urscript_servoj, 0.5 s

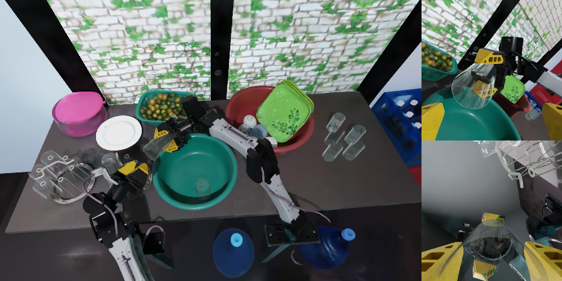R joints 42 135 128 -28 -69 82, 313 187 272, -42 89 -19, -30 -34 -89, 57. L joints 29 10 20 1 61 -48, 196 254 305, 85 -53 9, -46 -64 61, 93. Camera -197 4 995, 57 -1 -82, -6 -100 -3
servoj([0.7407, 2.3538, 2.2387, -0.4843, -1.2093, 1.4274]) # right
rq_move(99) # right
servoj([0.5074, 0.1752, 0.3495, 0.0147, 1.0576, -0.8349]) # left
rq_move(3) # left

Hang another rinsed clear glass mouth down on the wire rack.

servoj([0.7528, 2.3500, 2.2192, -0.3559, -1.2806, 1.5835]) # right
rq_move(211) # right
servoj([0.5031, 0.1887, 0.3588, -0.0108, 1.0373, -0.8162]) # left
rq_move(0) # left
